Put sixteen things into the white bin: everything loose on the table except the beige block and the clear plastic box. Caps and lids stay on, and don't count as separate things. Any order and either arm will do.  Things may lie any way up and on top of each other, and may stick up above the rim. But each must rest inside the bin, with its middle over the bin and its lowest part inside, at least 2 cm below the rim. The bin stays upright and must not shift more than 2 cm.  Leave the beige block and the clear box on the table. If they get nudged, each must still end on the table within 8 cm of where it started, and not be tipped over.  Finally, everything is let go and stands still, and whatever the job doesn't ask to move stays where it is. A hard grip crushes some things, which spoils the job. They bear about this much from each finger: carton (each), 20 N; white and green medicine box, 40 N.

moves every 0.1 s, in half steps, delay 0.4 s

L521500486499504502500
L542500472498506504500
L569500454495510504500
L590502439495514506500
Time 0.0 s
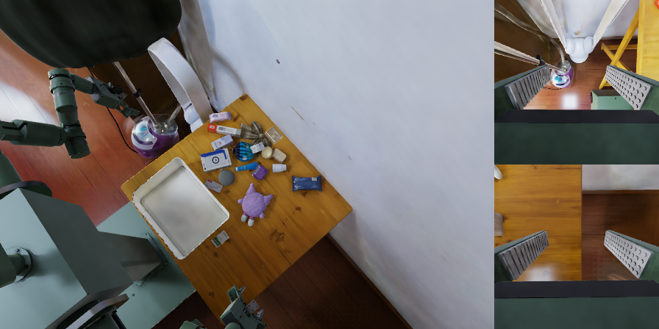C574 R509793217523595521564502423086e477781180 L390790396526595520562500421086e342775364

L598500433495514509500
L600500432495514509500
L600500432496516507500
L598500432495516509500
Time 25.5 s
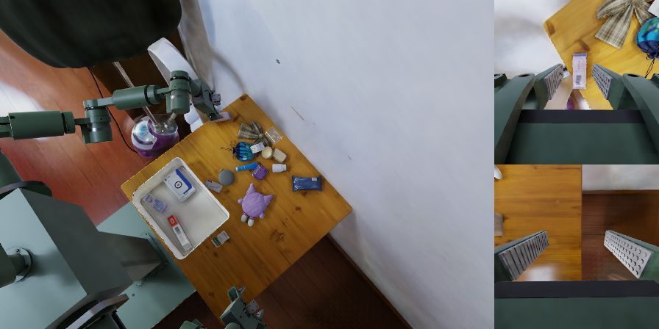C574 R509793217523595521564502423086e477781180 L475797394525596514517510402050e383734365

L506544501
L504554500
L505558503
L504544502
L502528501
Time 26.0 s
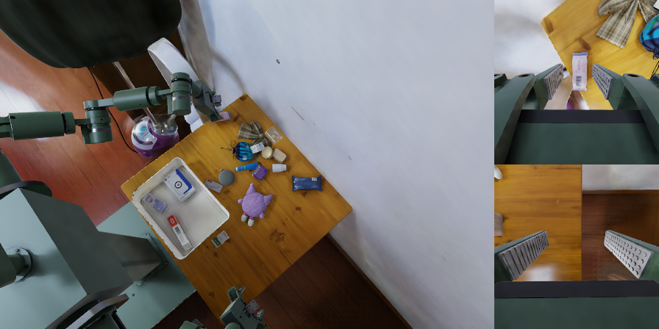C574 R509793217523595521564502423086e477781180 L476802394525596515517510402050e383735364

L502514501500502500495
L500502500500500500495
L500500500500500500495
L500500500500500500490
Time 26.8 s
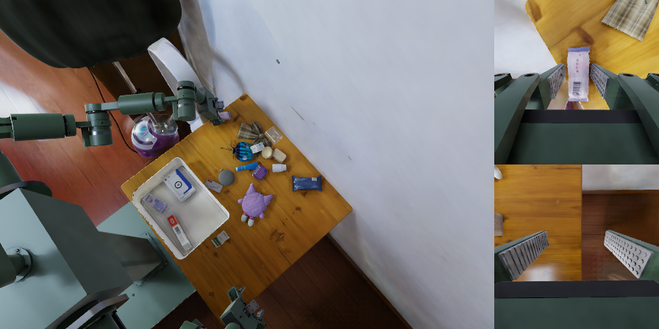C574 R509793217523595521564502423086e477781180 L477812394525596514517510402041e383737363

L500500500500500500490
L500500500500500500490
L498500499500500500495
L500500500500500500495
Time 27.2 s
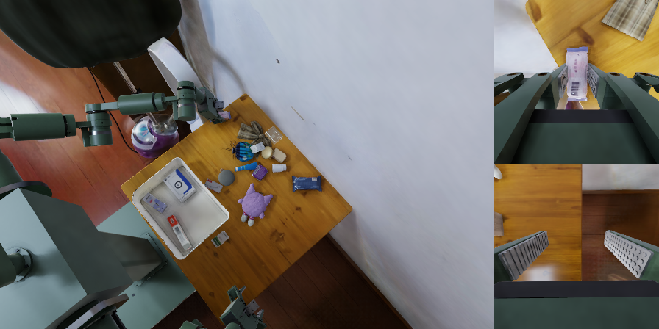C574 R509793217523595521564502423086e477781180 L477812394525596514517510402029e383737363

L500488500500500500495
L499474497500500500505
L502462501
L502454501
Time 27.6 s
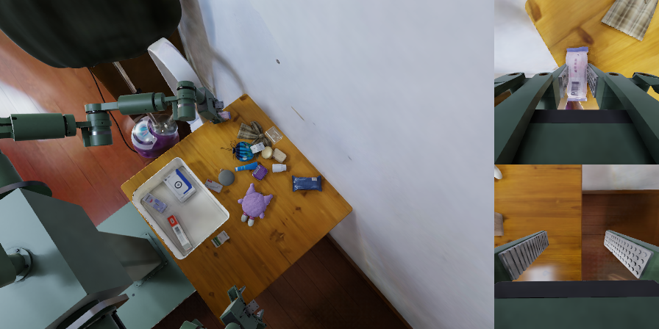C574 R509793217523595521564502423086e477781180 L477812394525596515517510402028e383737363

L502462501
L502472501
L500484500
L500496500
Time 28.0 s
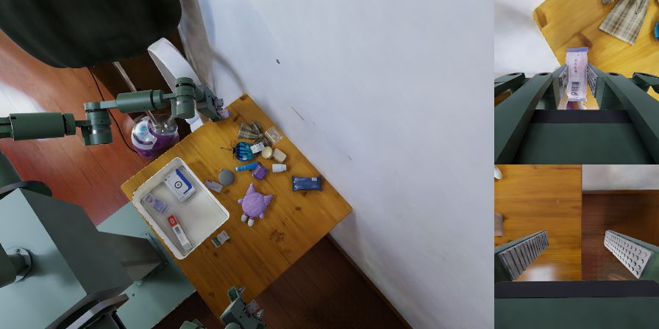C574 R509793217523595521564502423086e477781180 L477806394525596514517510402028e383735363

hold
hold
L500476496
L498452490500502500500
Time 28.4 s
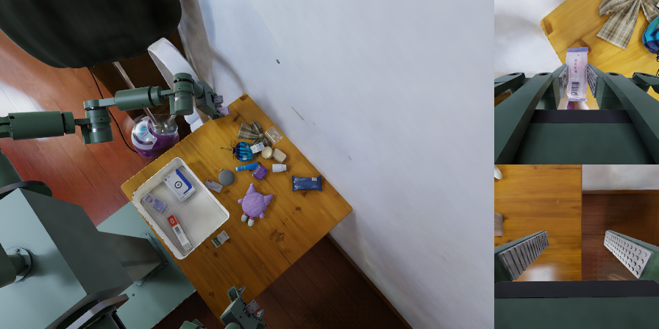C574 R509793217523595521564502423086e477781180 L477801394525596515517510402028e384733364

L493438456498514499500
L485430425496524498500
L480452404496528498500
L478474390496532498500
L477488384496534498500
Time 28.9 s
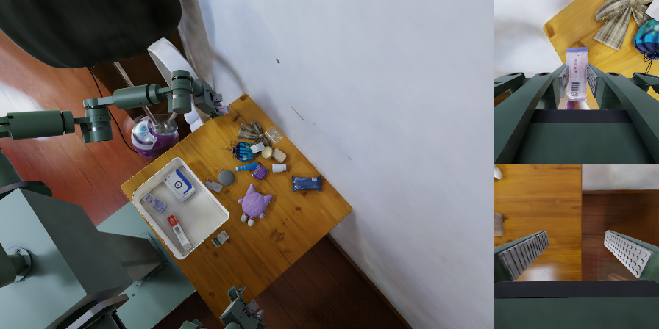C574 R509793217523595521564502423086e477781180 L476793391525596513514510402028e384732364

L476494382496534498500
L476496382496534500500
L475496383496534500500
L475494383496534500500
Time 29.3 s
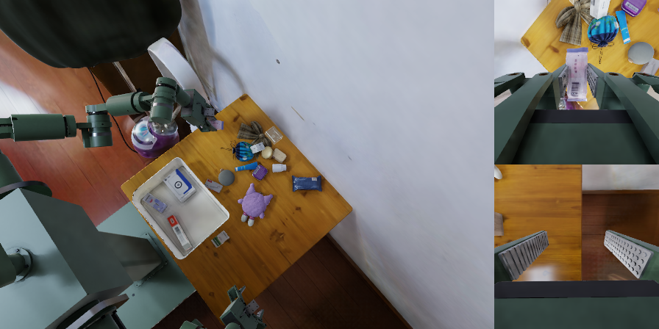C574 R509793217523595521564502423086e477781180 L472784369529596505491507401028e383739361

L476494382496534500500
L476494382496534500500
L473494382496534503500
L474506385496534503500
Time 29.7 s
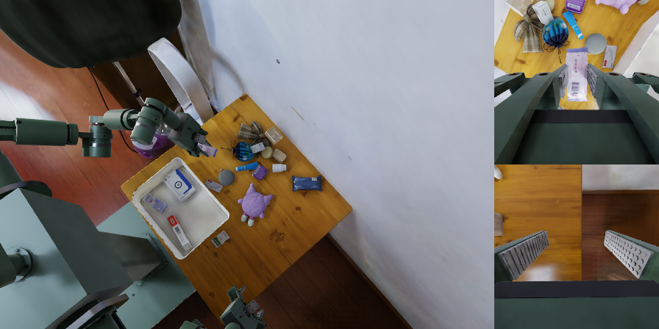C574 R509793217523595521564502423086e477781180 L465782340528596493462504408028e383745354

L474516385496534500500
L477550400497528501500
L481580418496522503500
L485584450498514504500
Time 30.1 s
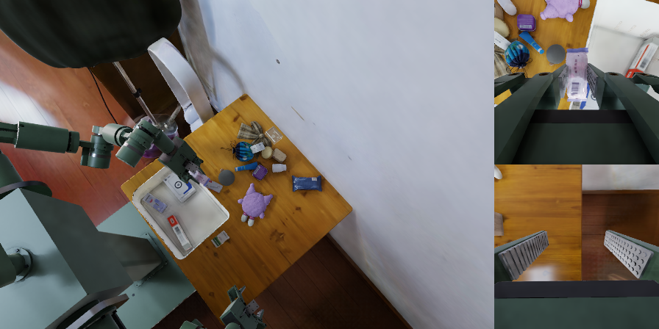C574 R509793217523595521564502423086e477781180 L460782314524596483439501421028e384749345

L491582478499508502500
L496566491
L496550498
L497536501
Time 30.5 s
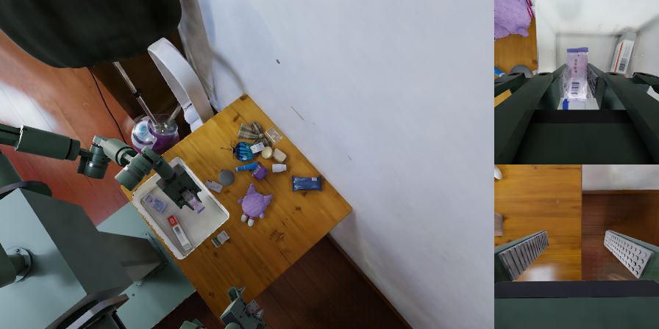C574 R509793217523595521564502423086e477781180 L456794297520595477427499432028e382754340

L499530502e486520484
L500516500500500500517e490516479
L497502496500500500517
L498498499500500500514
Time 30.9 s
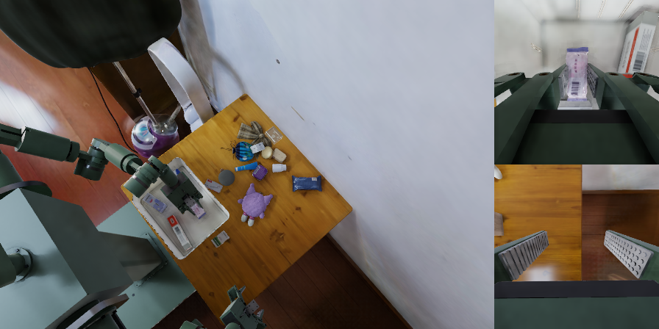C574 R509793217523595521564502423086e477781180 L456807295519595476425498434028e378760340

hold
hold
hold
R492502516497514505500 L498474504500498500500
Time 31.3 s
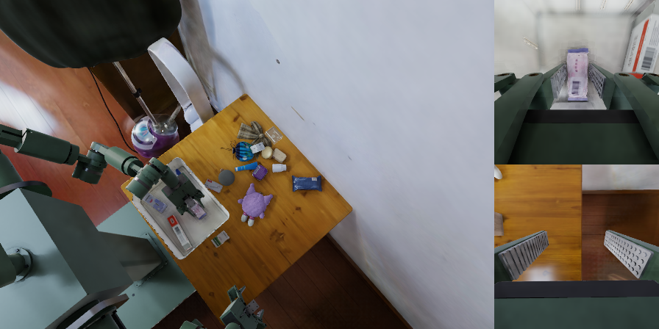C574 R509793217523595521564502423086e477781181 L455810295519595476425498434042e377762338

R483504529494530508500 L494448508500496500500
R469504551491548513500 L474430536501484498500
R460504569489562521500 L456418563503472499500
R456504576493564523500 L444434582502464501500
R455506578496566525500 L436452593500458500500
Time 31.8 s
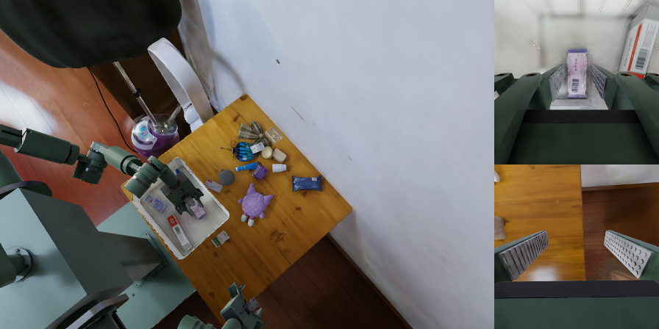C574 R507794220522596516554501416086e475779188 L454804296519595477426498432042e377761338

R453506577500568527500 L430464597500456500500
R453504577502568526500 L429470598502456501500
R455506578505566525495 L430472597502456501500
R455506578510566525495 L430472597502456501500
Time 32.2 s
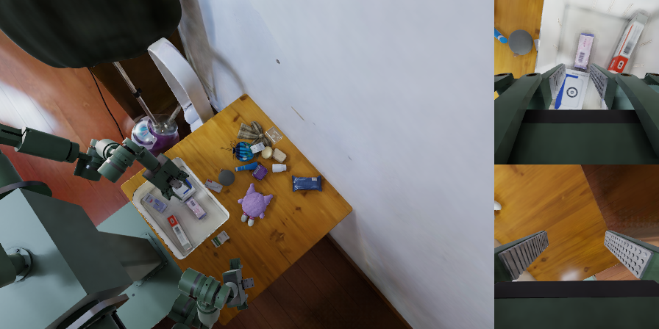C574 R498796235508600501504501400086e468774208 L442789314524596484448499414042e375763341

R454504575513566523493 L429470598499456502500
R455504574514564521500 L429470598500456500500
R467504555512548515500e470502502 L430470597502456501500
R476504537509532509500e485510490 L433470596501458503500e495484545
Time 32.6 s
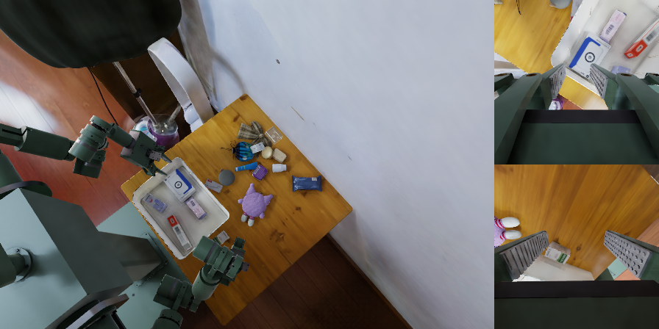C574 R489797250491599505457501409083e459769221 L427784333527596493477500403042e371766344

R490504515503514504500 L450478571500468500500e481484571
L465484550500478500500
L482492527502490501500
Re510504494 L498498508
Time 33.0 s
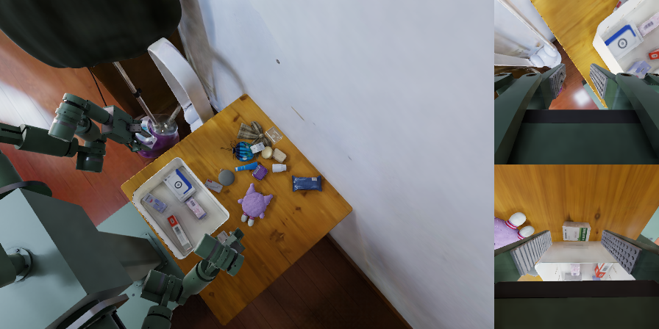C574 R481798264483596520423500436079e450767225 L411777355526597503511500401042e370765350

Re510504494
hold
hold
hold
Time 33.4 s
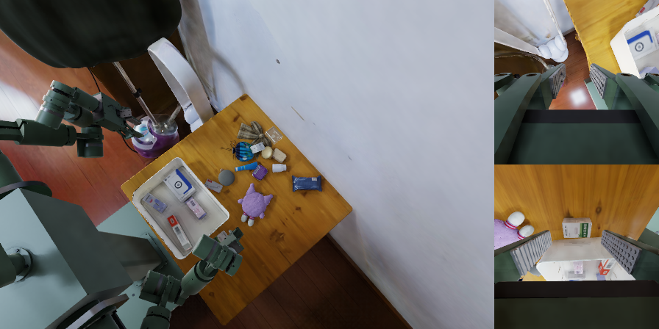C574 R480798266483596522421500438079e449768224 L405775364525597507525500403042e366762361

hold
hold
hold
hold
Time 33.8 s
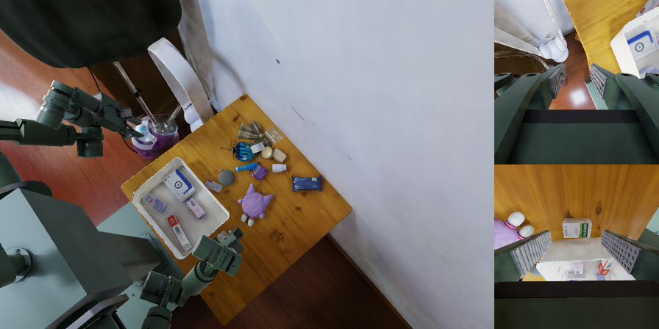C574 R480798265483596521422500438079e450768224 L405775364525597507525500403042e366762361

R495522504500502500500
R491544509
R490554506
R493558505e497532458
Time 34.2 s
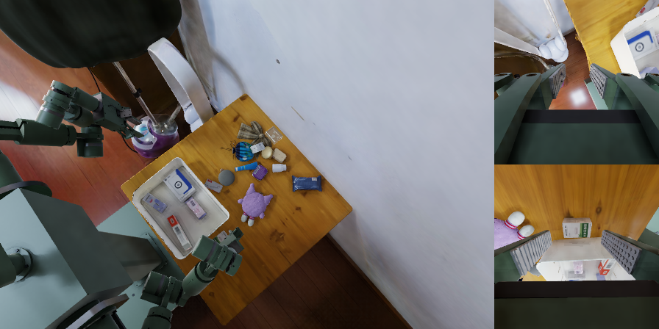C574 R480798265483596521421500438079e450769223 L405775364525597507525500403042e366762361

R495544502e508528459
R498530499
R499514502500502500479
R498504499500502500479
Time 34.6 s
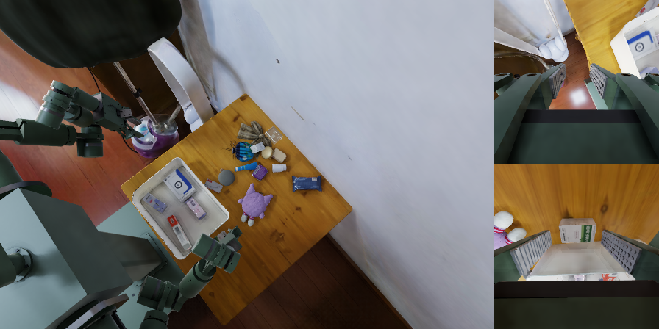C574 R479807268483596522421500439079e446772219 L405775364525597507525500403042e366762361

R500500500500500500486
hold
hold
hold
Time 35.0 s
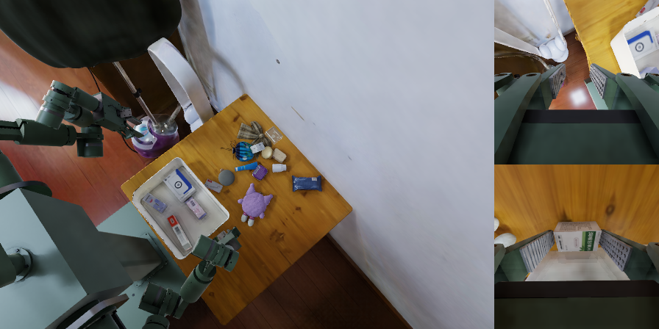C574 R478813268483596522420500439063e447775214 L405775364525597507525500403042e366762361

R500488500
R500474500
R500462500e529492508
R502456501e536490509
R504464500
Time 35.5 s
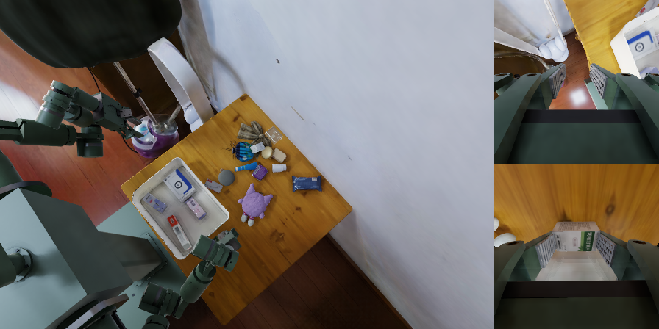C574 R478812268483596522421500439055e448775215 L405775364525597507525500403042e366762361

R501470503
R501484503
Re509500496
hold
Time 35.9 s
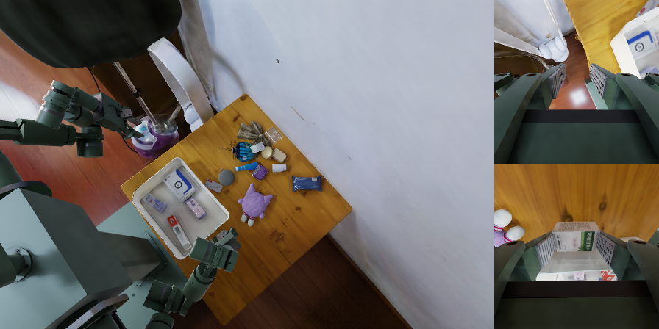C574 R478803267483596522421500439055e452773217 L405775364525597507525500403042e366762361

hold
hold
hold
R498476499
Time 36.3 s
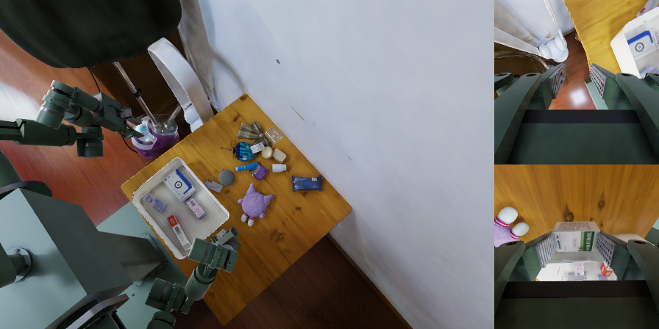C574 R478801268483596522421500439055e453772218 L405775364525597507525500403042e366762361

R497450501500498500500
R488420510501482498500
R477396515500466496500e542436558
R463430524502446492500e535452536
R455472526501432489500
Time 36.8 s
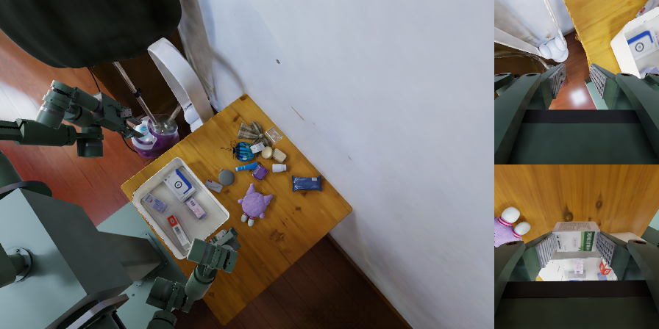C574 R478796267483596521421500439055e456769222 L405775364525597507525500403042e366762361

R446496531500428491500
R441510535502428492500
R433514542505430491500e515492501
R427514550506430492500e521484504
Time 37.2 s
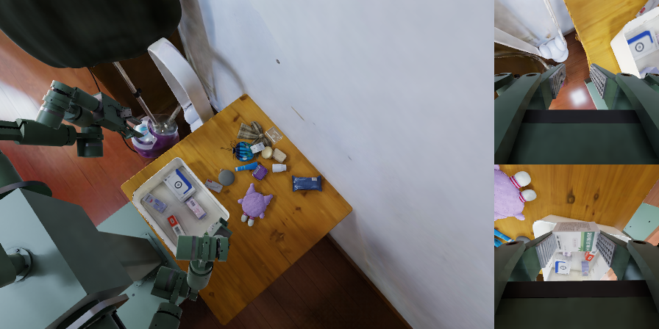C574 R471782271481597516446503416055e461760229 L405775364525597507525500403042e366762361

R424516555505428491500
R415514564506428492500
R418536563507434495500
R423558562506440497500e495478513
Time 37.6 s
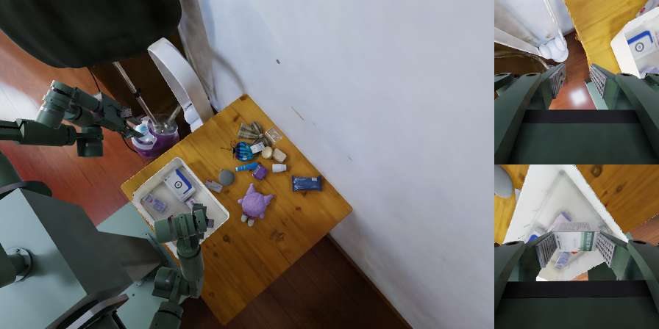C574 R454784282481598507507508401055e461756232 L405775364525597507525500403042e366762361

R448570540504460497500e504494502
R476578521501478498500
R486566509500486500500
R495548502
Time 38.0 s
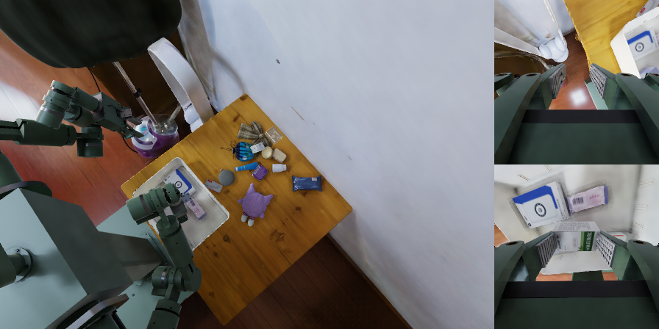C574 R438790295482598504552512415055e460752235 L405775364525597507525500403042e366762361

R498538499
R499530497e515504492
R498516499500498500515e520496497
R503504499499500497515
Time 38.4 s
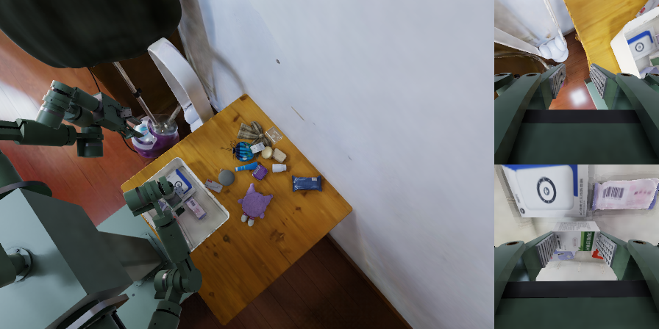C574 R432805300483598502565513426055e460753234 L405775364525597507525500403042e366762361

R503500499498500499511
hold
hold
hold
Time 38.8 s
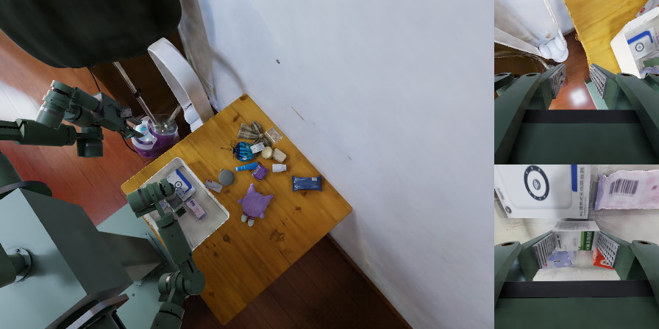C574 R431810300483599502566513426067e462755232 L405775364525597507525500403042e366762361

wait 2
R502476501
R504450502
R522422514505494494500
R542404524508490488500
R570420539510484485506
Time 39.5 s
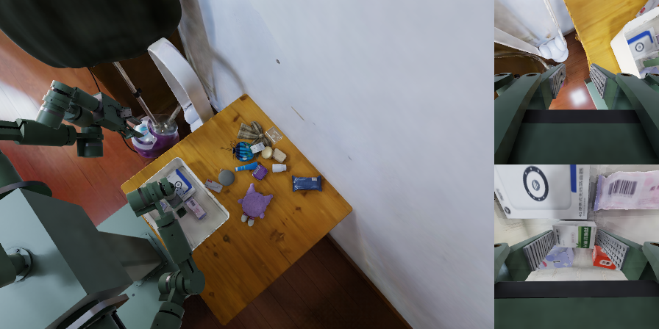C574 R432808300483599501566512426069e462752234 L405775364525597507525500403042e366762361

R591440550513478480506
R603464553516476477509
R608482556519474476507
R612494553518474478509
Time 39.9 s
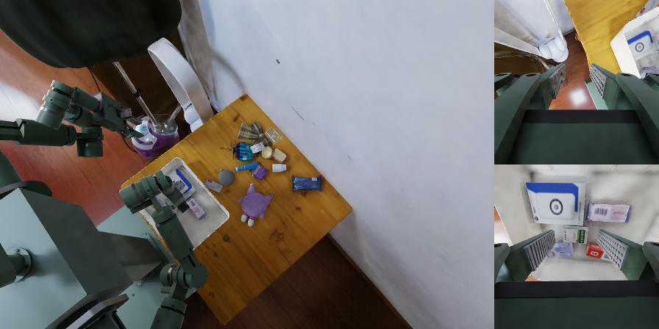C574 R441790305490599505573511433069e467743238 L405775364525597507525500403042e366762361

R612502553520474479507e530512482
R598532546518478482505e518540473
R580560541515480488500
R548558520508488493500
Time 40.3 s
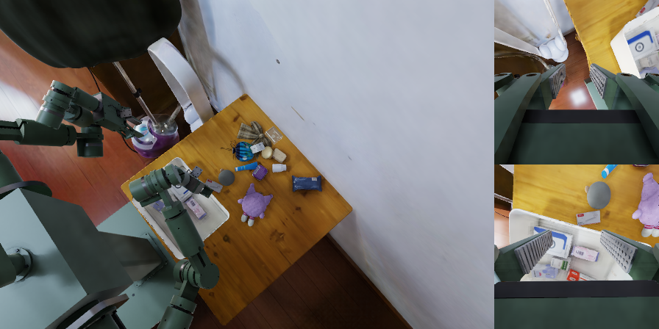C574 R462785316504598517585506448077e474737238 L405775364525597507525500403042e366762361

R517552502
R504528500e486524493
R501506498e488514498
hold
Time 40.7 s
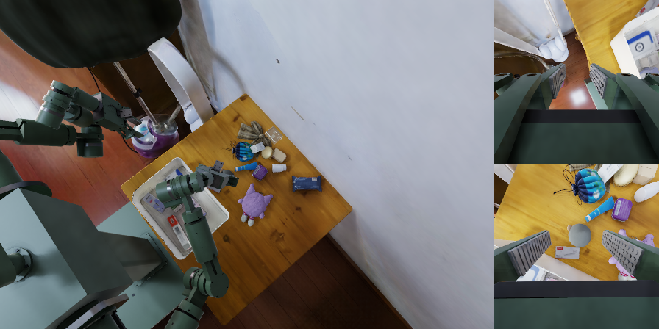C574 R482794326512594532593500464080e479743232 L405775364525597507525500403042e366762361

hold
hold
hold
hold
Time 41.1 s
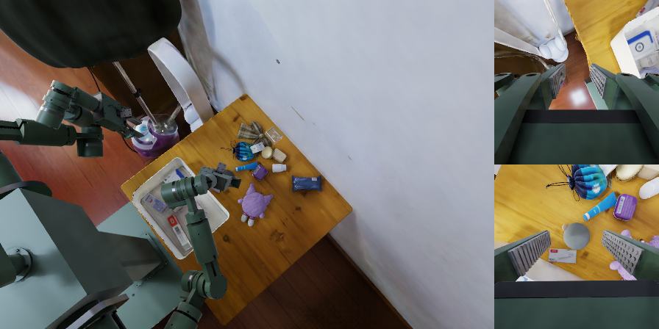C574 R482798326512594532594500465080e478746231 L405775364525597507525500403042e366762361

R499524502
R499546502
R501554503
R503558506
R502544505
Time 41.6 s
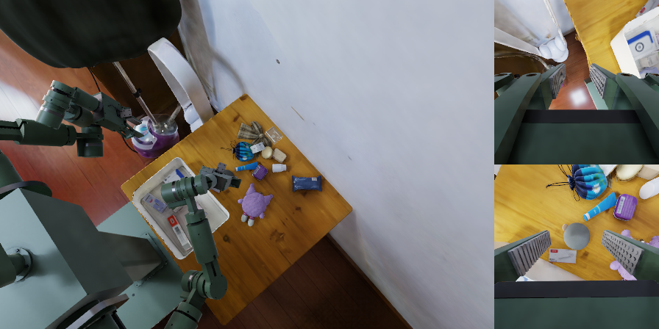C574 R482800327512594532593500464080e478747231 L405775364525597507525500403042e366762361

R501528503
R500514500501498498495
R500504500501500498495
R500500500500500500495
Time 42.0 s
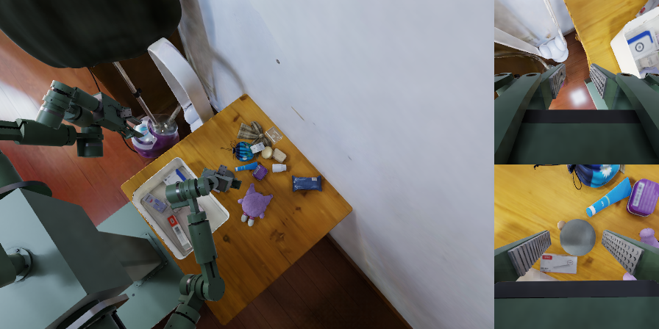C574 R483811328512594532593500464080e476751229 L405775364525597507525500403042e366762361

R500500500500500500490
R500500500500500500490
R500500500500500500490
R500500500500500500490
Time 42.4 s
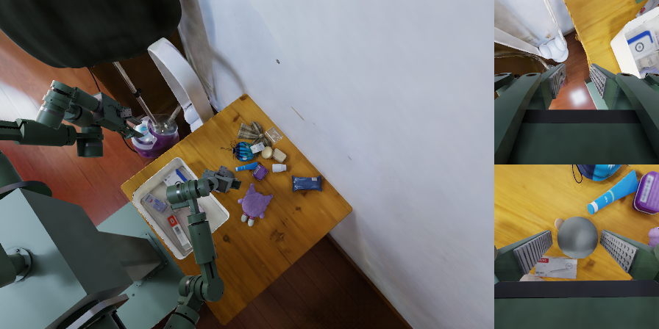C574 R483813328512594532594500465075e476752228 L405775364525597507525500403042e366762361

R500500500500500500490
R500500500500500500490
R500500500500500500490
R500500500500500500495
